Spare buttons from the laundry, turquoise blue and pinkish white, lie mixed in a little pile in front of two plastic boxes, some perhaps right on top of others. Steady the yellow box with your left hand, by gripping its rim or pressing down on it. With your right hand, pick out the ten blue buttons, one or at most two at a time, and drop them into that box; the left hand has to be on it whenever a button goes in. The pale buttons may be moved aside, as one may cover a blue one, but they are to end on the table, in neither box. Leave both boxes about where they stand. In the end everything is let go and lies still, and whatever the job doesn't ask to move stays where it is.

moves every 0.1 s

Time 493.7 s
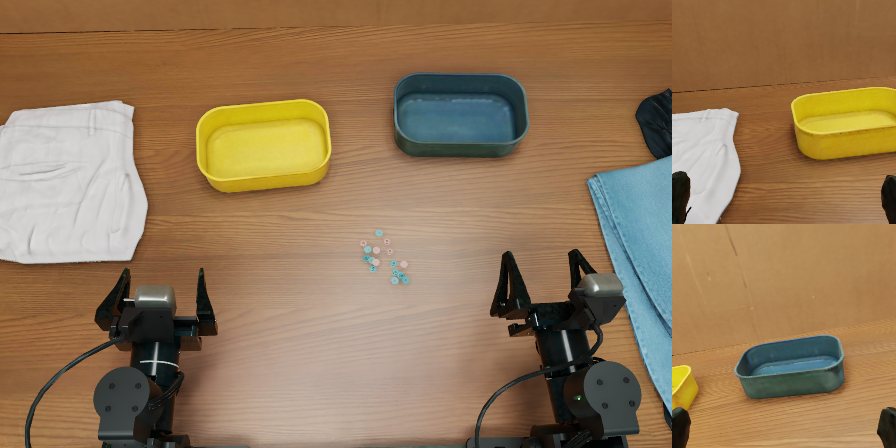C570 R568679306489502599597522510088 L448687302496512599600509502088

R496502500497498497460 L500501505498500500460
R493504501494496495460 L499501511495499499460
R487506501488493490460 L498503520490499498475
R480500501487490487470 L497499526488498498493
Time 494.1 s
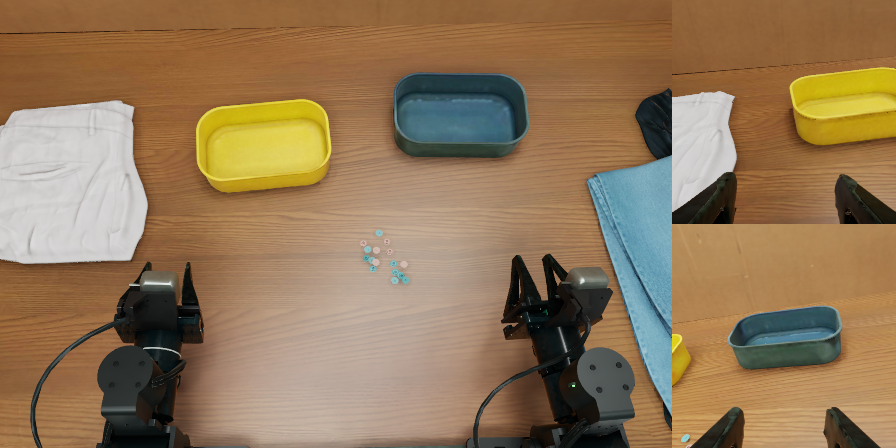C570 R566687306487517598598517510030 L448692307497524597600509501043

R475493501486487484482 L496491533488497497500
R474493502485486482500 L495488538488496496500
R475495503484486480500 L494487541488496496500
R476495505484486480500 L494486542489495496500
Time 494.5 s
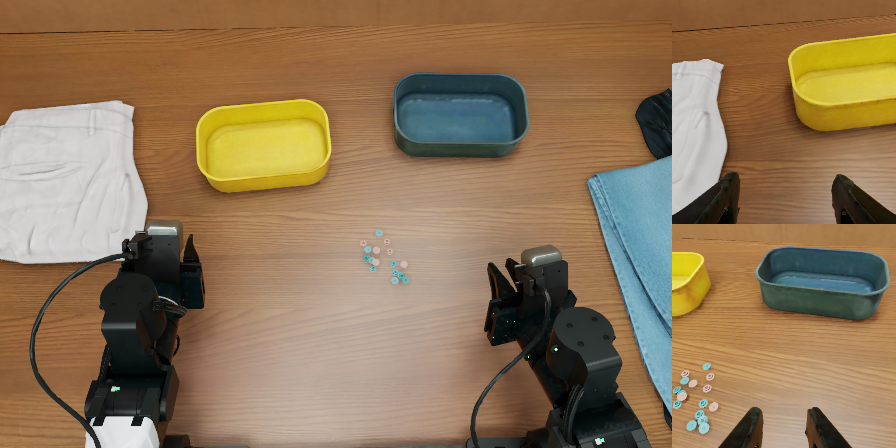C570 R557691306476542588597505524020 L447695316496542590600508501042

R477495506484487480500 L493487543488495496500
R477495507484487480500 L492487543488494496500
R477495508485487481500 L492487544488494496500
R477495510485487481500 L491488545488494496500
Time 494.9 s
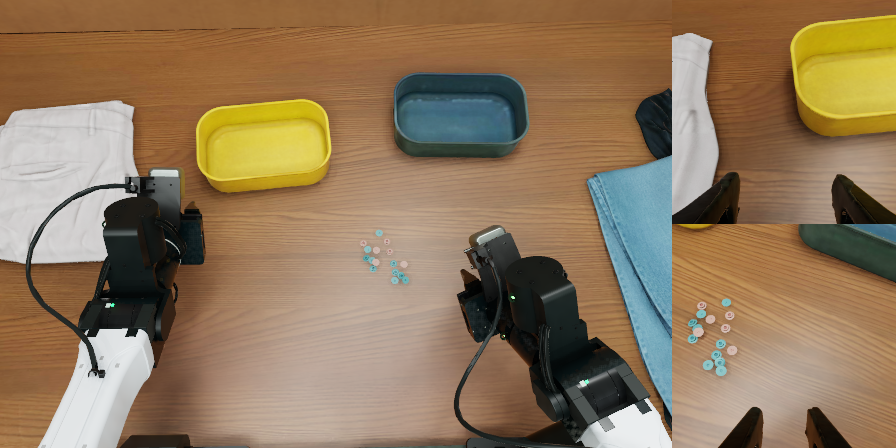C570 R549696305476573564590491543020 L447696330495563577600505502042

R476495510485487482500 L491488546488494496500
R475495511485486482500 L491489546488494496500
R475497511485486482500 L492489546489494496500
R474497512485486483500 L492490547489494496500
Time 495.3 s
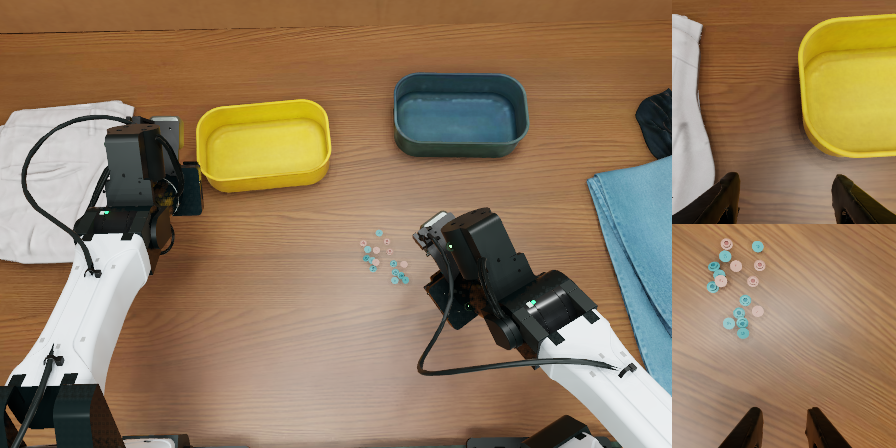C570 R541701305487592538579486560020 L445697343495579562600503504042

R473499512484486483500 L492491547488494496500
R472500512484486483500 L492493547488494496500
R472507513483486484500 L495502544489494497500
R473514513483485486500 L498511541490495497500
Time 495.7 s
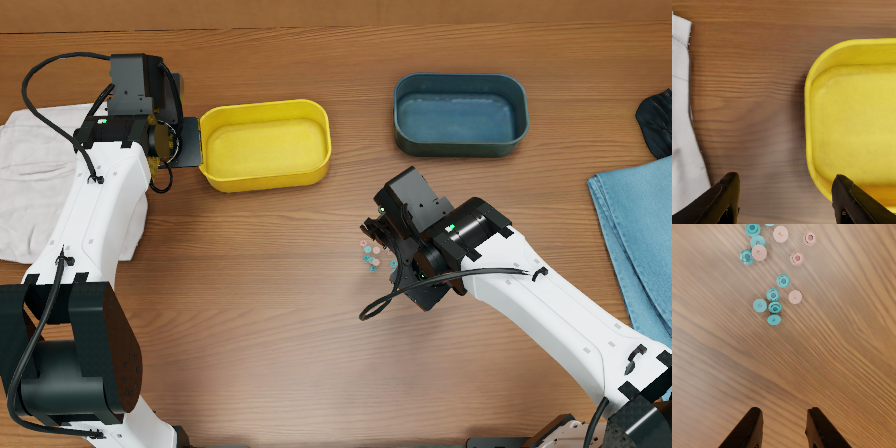C570 R535704305502599514567488573020 L444698354495588547600502507042

R483525513487489492500 L501518528492495497500
R491532511492492499500 L503520519496496498500
R497527508496495503500 L504514511499497498500
R500524505497497505500 L503509510500497499500
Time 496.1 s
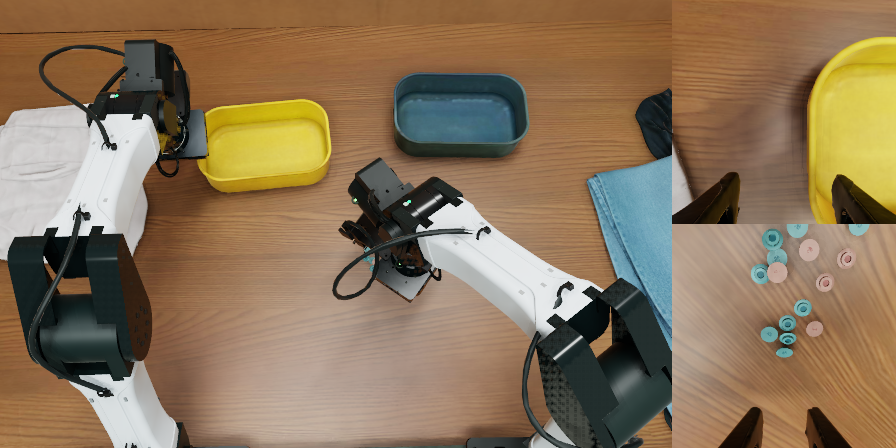C570 R531714308508600503558493581020 L444707359495593536599501510042

R504519502497499504500 L503504510
R502515501497500503500 L503503510
R500510501498500502500 L503500510503499500500
R500507502 L503500509
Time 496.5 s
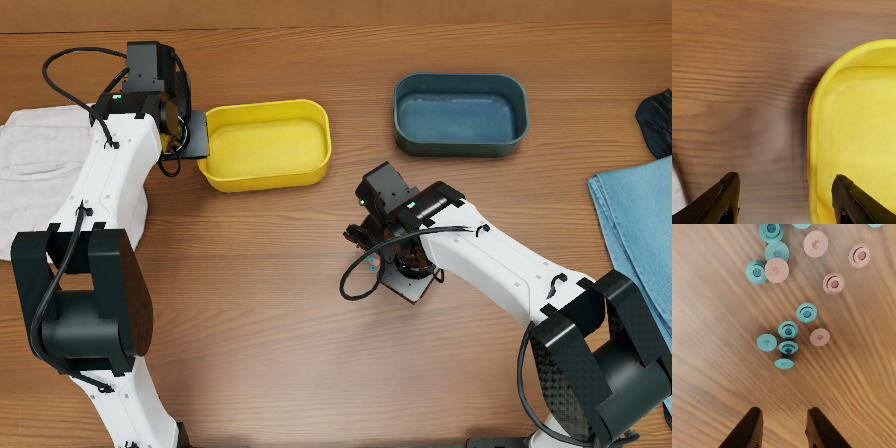C570 R532718308506600501557495582020 L444708360495593536599501511042

R500505502 L503500507
R500504502 L503500507
R500503502 L503501506
R500503502 L503500507
R499503502 L503500506
R499503503 L503500506
R500503502 L503500506
R499503502 L503500506
R499503503 L503500506
R499503503 L503500506
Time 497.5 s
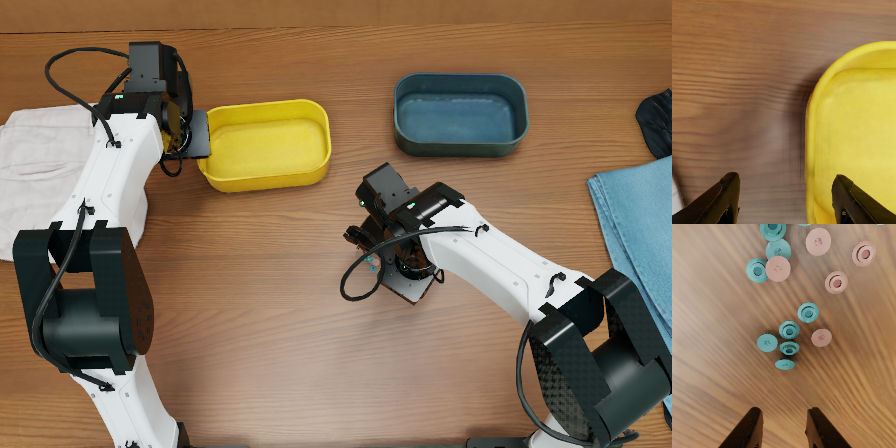C570 R532719308507600501557496582020 L444709360496593536599500511042

R499503503 L502498505
R499502503 L500497505
R499502503 L499496505
R499502502 L499496504
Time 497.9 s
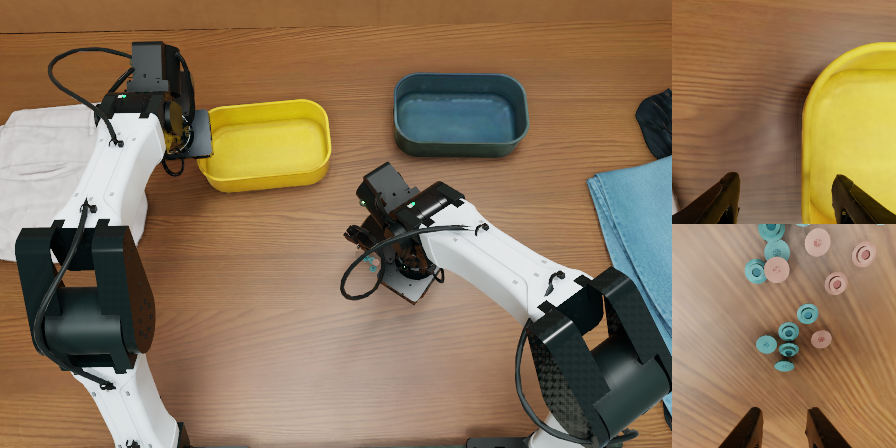C570 R532719308506600500557496582020 L445709360496593536599500511042

R499501502 L499496504
R499501502 L499496504
R500501502 L499496504
R500501502 L499496504
R500501502 L499496504
R500501502 L499497503
R499501502
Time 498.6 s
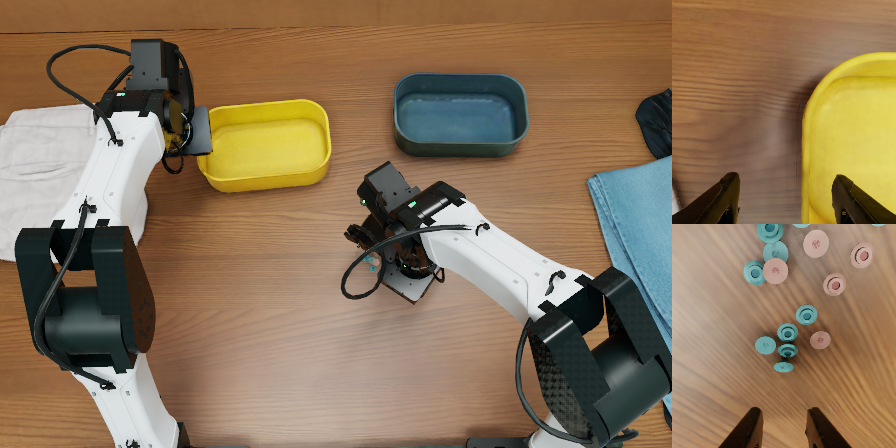C570 R532719308506600500558496582020 L445708361495593538599500511042

hold
hold
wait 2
R497502500499500502500 L504506502
R495504498 L509512503
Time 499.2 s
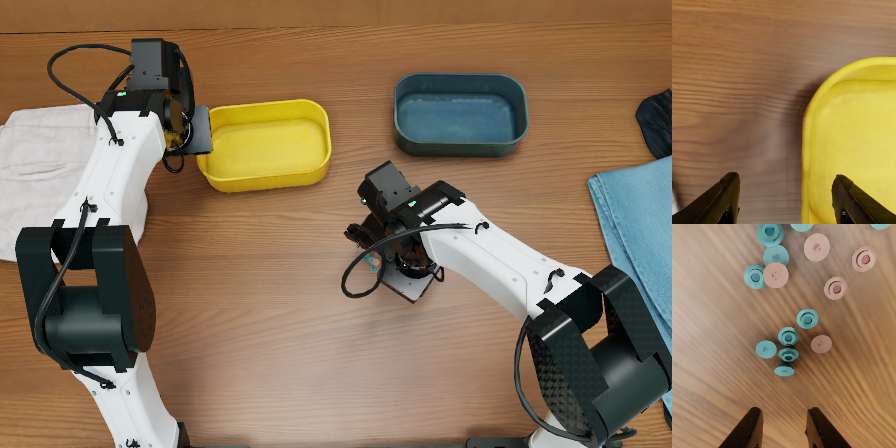C570 R532720308505600500558497581020 L445708362495592538599500512042

R496508498499500502500 L509519502
R499510498 L507523499
R501510497 L503524494
R502509497 L500526490496500500500
